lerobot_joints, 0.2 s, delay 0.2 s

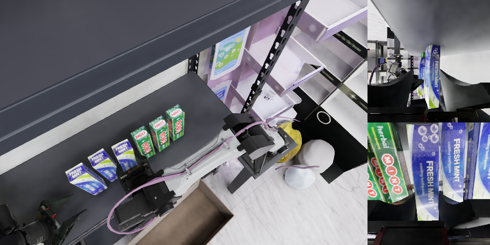R joints 83 129 105 -50 59 -101, 218 55 152, 87 5 -49, 2 99 13, 46. L joints -2 69 31 -38 40 -112, 205 257 81, 15 -65 -74, 97 24 -1, 63. Camera -60 40 795, 38 -27 -88, -58 -81 0
{"right_j1.pos": 83.4, "right_j2.pos": 128.9, "right_j3.pos": 105.2, "right_j4.pos": -49.6, "right_j5.pos": 59.2, "right_j6.pos": -100.5, "right_grip.pos": 52, "left_j1.pos": -2.5, "left_j2.pos": 68.9, "left_j3.pos": 30.9, "left_j4.pos": -38.2, "left_j5.pos": 40.1, "left_j6.pos": -111.6, "left_grip.pos": 72}

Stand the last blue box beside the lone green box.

{"right_j1.pos": 80.9, "right_j2.pos": 126.7, "right_j3.pos": 101.3, "right_j4.pos": -44.1, "right_j5.pos": 57.9, "right_j6.pos": -106.7, "right_grip.pos": 2, "left_j1.pos": -2.5, "left_j2.pos": 68.9, "left_j3.pos": 30.9, "left_j4.pos": -38.2, "left_j5.pos": 40.1, "left_j6.pos": -111.6, "left_grip.pos": 73}
